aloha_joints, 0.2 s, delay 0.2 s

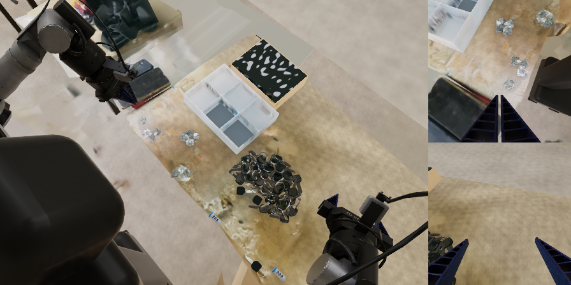R joints -22 -39 -10 -104 -47 68 -98, 530 -326 112, 76 21 -61, 27 -96 0, 103. L joints -1 50 20 -112 84 91 142, 315 292 72, 23 -55 -80, -90 -42 3, 6. Camera 173 -202 958, 24 26 -94, 74 -67 0
[-0.021, 0.868, 0.342, -1.959, 1.460, 1.587, 2.485, 0.06, -0.378, -0.678, -0.179, -1.812, -0.817, 1.190, -1.702, 1.00]

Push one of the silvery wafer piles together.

[0.031, 0.899, 0.332, -1.943, 1.494, 1.554, 2.546, 0.05, -0.378, -0.678, -0.179, -1.812, -0.817, 1.190, -1.702, 1.00]
